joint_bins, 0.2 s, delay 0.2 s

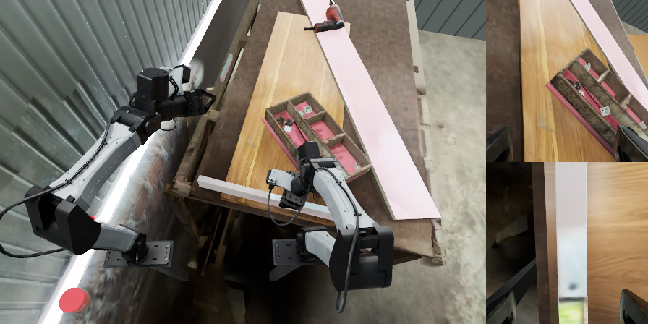R joints 4 64 39 -59 -19 -70, 169 -204 118, 6 33 -94, 96 -27 -3, 67. L joints -23 82 76 -22 17 -26, 383 53 350, 66 -60 -45, -36 -78 52, 67. Camera -145 -45 922, 48 -2 -87, -1 -100 2

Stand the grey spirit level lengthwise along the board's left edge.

128 133 122 142 128 128 176 128 128 128 128 128 128 176
